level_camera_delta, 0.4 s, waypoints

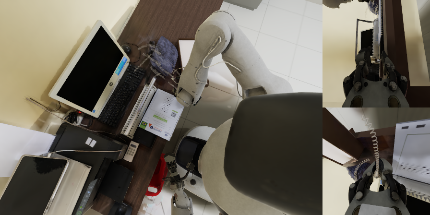R 102 917 348, -8 89 44, -59 31 -74, 8. L 37 921 -44, -27 0 96, -1 100 0, 26. Camera 960, 0 97 25, 100 0 0

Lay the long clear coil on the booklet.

R496488488500499501492 L500500500500500500501
